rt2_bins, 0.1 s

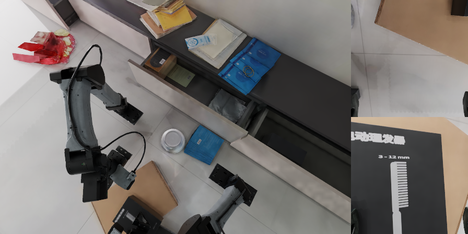R -374 -61 173, 31 42 -85, 93 3 36, 96. L -220 110 276, 1 -9 -100, -100 -4 -1, 98. Camera -103 -79 959, 26 18 -95, 57 -82 0

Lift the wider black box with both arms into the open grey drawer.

0 128 128 128 128 128 128 4 127 127 127 128 129 127 0
